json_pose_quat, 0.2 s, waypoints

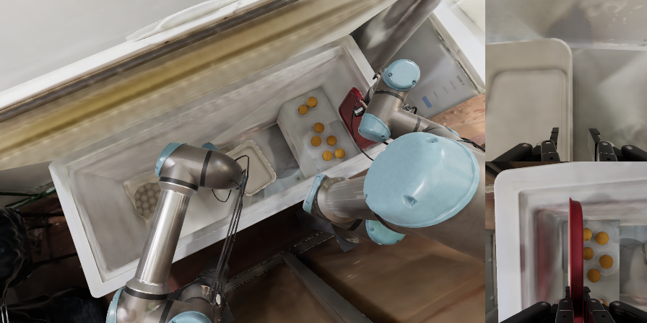R 301 -521 667, 0 -19 -98, 7 98 -19, 12. L 405 -14 111, -35 -15 -92, -6 99 -14, 37. Camera 201 27 1551, 16 -9 -98, -48 -88 0
{"right": {"position": [0.301, -0.521, 0.667], "rotation": [0.003, 0.033, 0.995, -0.096], "gripper": 0.012}, "left": {"position": [0.405, -0.014, 0.111], "rotation": [0.179, 0.019, -0.981, 0.075], "gripper": 0.037}}

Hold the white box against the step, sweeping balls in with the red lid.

{"right": {"position": [0.300, -0.521, 0.667], "rotation": [-0.001, 0.033, 0.995, -0.099], "gripper": 0.000}, "left": {"position": [0.387, -0.022, 0.073], "rotation": [0.179, 0.020, -0.981, 0.077]}}
